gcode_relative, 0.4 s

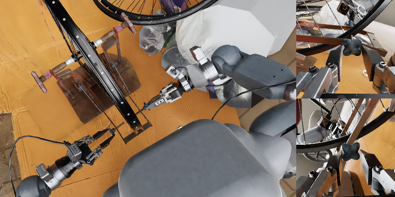R 246 -60 208, -1 99 -13, 40 -11 -91, 27. L 231 95 209, 14 -99 -4, -95 -15 26, 28. Camera 98 27 1428, 14 -8 -99, -50 -87 0

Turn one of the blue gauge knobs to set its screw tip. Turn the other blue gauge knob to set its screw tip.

T1 G91 G1 X0.7 Y1.4 Z0.5 A-0.2 B11.8 C-1.6 S46.0
T2 G91 G1 X1.0 Y-0.4 Z0.0 A0.4 B-1.4 C0.4 S44.7
